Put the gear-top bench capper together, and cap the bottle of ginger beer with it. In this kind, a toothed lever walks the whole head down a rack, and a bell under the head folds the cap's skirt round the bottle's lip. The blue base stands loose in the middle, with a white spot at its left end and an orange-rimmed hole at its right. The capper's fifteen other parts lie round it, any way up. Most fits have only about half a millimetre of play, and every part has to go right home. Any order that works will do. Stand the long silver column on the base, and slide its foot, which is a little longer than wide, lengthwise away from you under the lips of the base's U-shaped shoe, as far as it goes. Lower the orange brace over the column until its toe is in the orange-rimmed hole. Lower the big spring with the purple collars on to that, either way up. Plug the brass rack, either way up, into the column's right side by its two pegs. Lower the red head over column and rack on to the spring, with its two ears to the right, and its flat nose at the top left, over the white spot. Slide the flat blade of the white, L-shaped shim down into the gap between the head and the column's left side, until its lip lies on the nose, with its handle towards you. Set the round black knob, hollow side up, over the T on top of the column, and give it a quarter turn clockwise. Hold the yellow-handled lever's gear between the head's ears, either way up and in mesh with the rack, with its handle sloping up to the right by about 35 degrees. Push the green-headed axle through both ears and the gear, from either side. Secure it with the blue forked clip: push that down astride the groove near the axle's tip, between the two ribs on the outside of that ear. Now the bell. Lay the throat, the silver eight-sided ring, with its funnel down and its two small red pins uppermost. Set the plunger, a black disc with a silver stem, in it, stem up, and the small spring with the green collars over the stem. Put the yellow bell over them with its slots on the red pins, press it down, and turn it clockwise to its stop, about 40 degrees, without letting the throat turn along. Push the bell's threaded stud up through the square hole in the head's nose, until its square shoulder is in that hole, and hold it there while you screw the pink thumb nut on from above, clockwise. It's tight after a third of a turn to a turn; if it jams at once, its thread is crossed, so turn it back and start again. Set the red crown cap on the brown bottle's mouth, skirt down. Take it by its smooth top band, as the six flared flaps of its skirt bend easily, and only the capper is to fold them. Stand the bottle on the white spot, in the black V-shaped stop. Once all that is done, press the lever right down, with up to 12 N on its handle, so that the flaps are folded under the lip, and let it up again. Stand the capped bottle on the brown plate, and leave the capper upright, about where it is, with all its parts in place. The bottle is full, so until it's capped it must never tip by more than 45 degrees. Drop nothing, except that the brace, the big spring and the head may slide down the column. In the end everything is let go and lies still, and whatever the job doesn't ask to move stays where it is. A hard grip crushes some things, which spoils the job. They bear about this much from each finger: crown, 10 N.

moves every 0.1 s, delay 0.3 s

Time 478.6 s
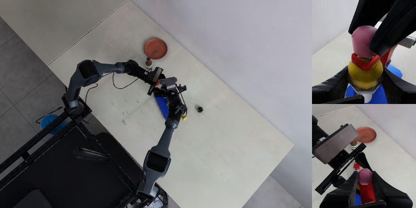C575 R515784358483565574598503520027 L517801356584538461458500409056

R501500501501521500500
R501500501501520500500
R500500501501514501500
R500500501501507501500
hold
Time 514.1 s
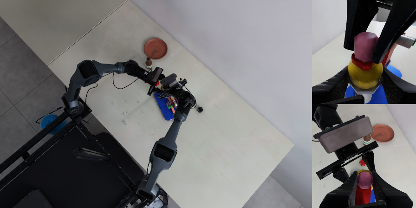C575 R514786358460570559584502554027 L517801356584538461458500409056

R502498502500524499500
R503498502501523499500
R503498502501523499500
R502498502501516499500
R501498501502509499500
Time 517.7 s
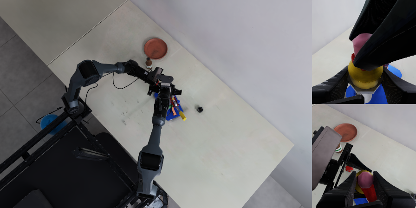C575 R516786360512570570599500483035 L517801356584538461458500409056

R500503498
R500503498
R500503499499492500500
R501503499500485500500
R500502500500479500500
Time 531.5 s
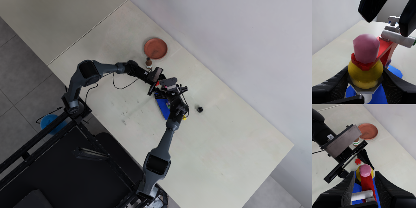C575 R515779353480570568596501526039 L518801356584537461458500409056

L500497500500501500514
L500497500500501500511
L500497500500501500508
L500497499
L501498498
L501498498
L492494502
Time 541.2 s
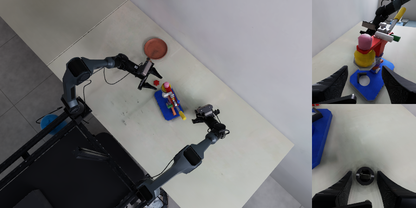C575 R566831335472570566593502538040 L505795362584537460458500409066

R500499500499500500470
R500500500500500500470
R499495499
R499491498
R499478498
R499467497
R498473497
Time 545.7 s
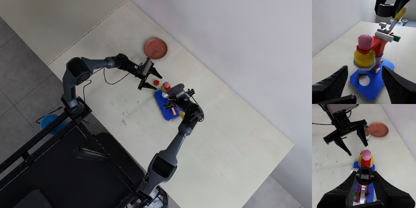C575 R521776342463570561586502550031 L505795362584537460458500409066

R502504503
R502504503
R502504503
R501504503
R501504503
R501503502
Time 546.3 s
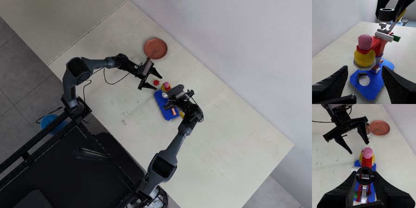C575 R521778341463571560586502550031 L505795362584537460458500409066

R500502501
R500502501
R500502501
hold
hold
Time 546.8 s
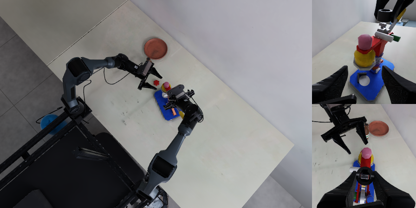C575 R521778342464571561587502550031 L505795362584537460458500409066

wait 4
R500502500
R500505500
R500505500
R500507500
R499509500
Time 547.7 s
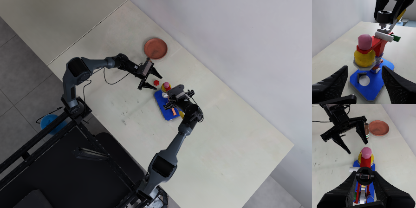C575 R521779342463570561587502550031 L505795362584537460458500409066

R499507499
R499508499
R500509500
R500507500
R500504500
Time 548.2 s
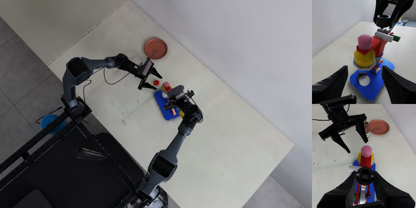C575 R521781342463570561587502550031 L505795362584537460458500409066

R500502500
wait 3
R500501500500507500490
R500500500500514500490
R500500499500519501490
R501500499499521501490
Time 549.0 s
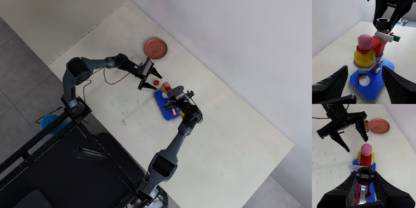C575 R521783342464570561587502549031 L505795362584537460458500409066

R501500499499521500490
R501500499499521500490
R501500499500521500490
R501500499500521500490
R501500499500522500490
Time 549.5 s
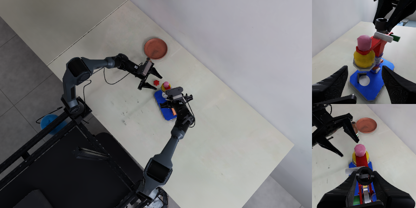C575 R522783343480570569597502525031 L505795362584537460458500409066

R501500499500522500490
R501500499500521500490
R501499499500521499490
R500499500501521499490
R500499500501521500490
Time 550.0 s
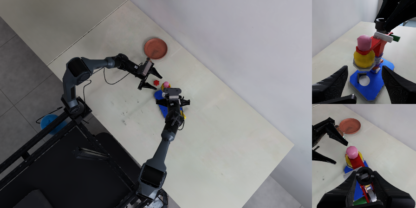C575 R522783343502570571600503495031 L505795362584537460458500409066

R500500499501521500490
R500501499501521500490
R500500499501521500490
R503500499500521500490
R503500499499522500490
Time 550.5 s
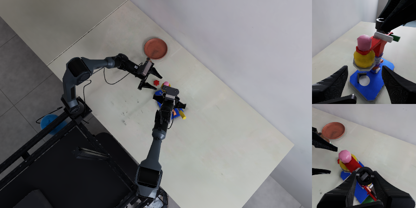C575 R522783343523570568594502466031 L505795362584537460458500409066

R504501499499522500490
R503501499499522499490
R503500498500522499490
R503500498500523499490
R503501498499523499490
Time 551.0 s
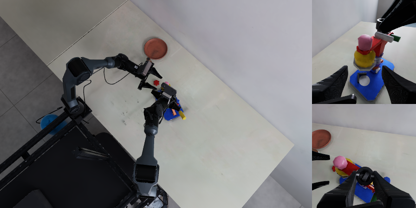C575 R522783343541570558580503440031 L505795362584537460458500409066

R503500498499523499490
R503500497499523499490
R503500497500516499490
R502500498500509499490
R502500499500504499490
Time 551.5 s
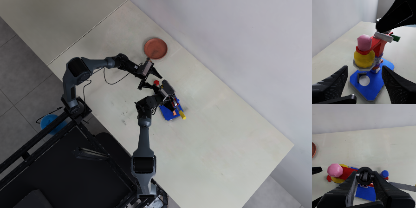C575 R522783343557570543559503419031 L505795362584537460458500409066

R502500499
hold
hold
R501500500499501498514
R501500500499500499511
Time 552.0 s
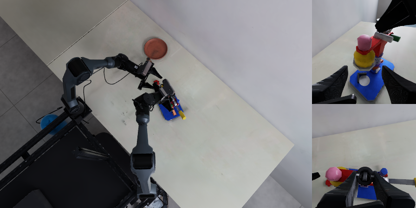C575 R523783343560570538551503414031 L505795362584537460458500409066

R501500500500500499508
R502497499
R502496499
R502496499
R497492497
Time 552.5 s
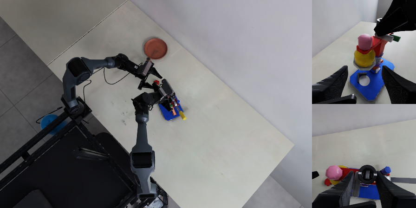C575 R522784343561570537550502414042 L505795362584537460458500409066

R493487494
R489484492
R487483490
R491487493
R496492496
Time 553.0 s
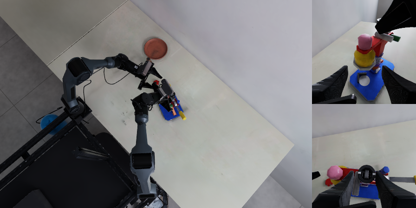C575 R521782342561570537550502413042 L505795362584537460458500409066

R498496499
R500497499
R500497499
R500497499
R500497500
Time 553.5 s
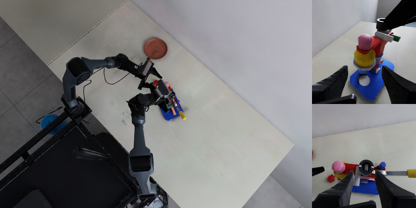C575 R518779340562569537550502414042 L505795362584537460458500409066

R500498500
hold
hold
hold
L491491509499492500500
L482481517497484500500
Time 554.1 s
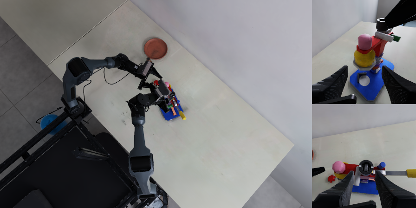C575 R518778340561569538550502414042 L505795362584537460458500409066

L483479528495478500500
L489480536493475499500
L494486539492474500500
L495489540492474500500
L494491540491475500500
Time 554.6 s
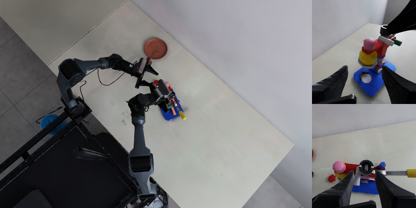C575 R518778340561570538550502414042 L500789366589536472471498404066

L493492540490475500500
L491494540489475500500
L490496539488476500500
L489498538488476500500
L488499537487477500500
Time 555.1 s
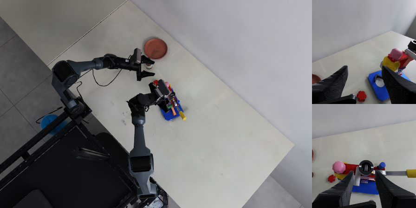C575 R518778340561570538550502414042 L498784381594534500504488401066

L486501535487477500495
L485502534486477500495
L484503532486477500500
L484505530485478500500
L483506528485478499500
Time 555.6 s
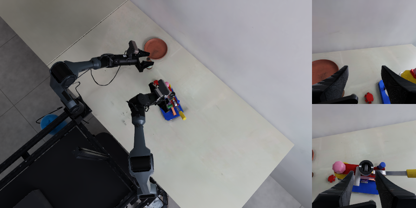C575 R518778340561570538550502414042 L494784395590536524534473410063

L483506527485479499500
L483506524485479499500
L483507522484479499500
L484507520484480498500
L485507518484480498500
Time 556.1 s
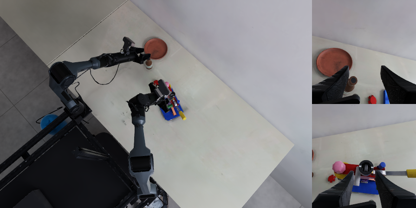C575 R518778340561570538550502414042 L487787405580544541559457431061

L486509515484481498500
L486510513484481499500
L487512510483482499495
L488515508482482499495
L489517504481482499500
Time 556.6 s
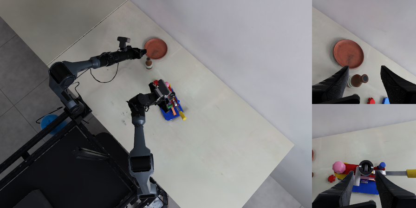C575 R518778340561570538550502414042 L480792411568554550573444461061

L490519501481483499500
L491520499480483499500
L493520497480484499500
L495519493480485499500
L496519491480486499500
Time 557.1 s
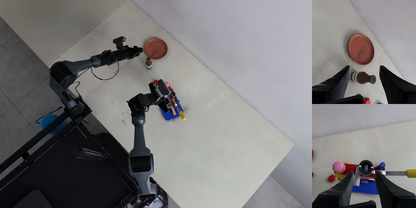C575 R518778340561570538550502414042 L474798412555566551578438495057

L498519488480486500500
L500519485479486500500
L502518482478487499500
L504518480478487499500
L506517478478488499500
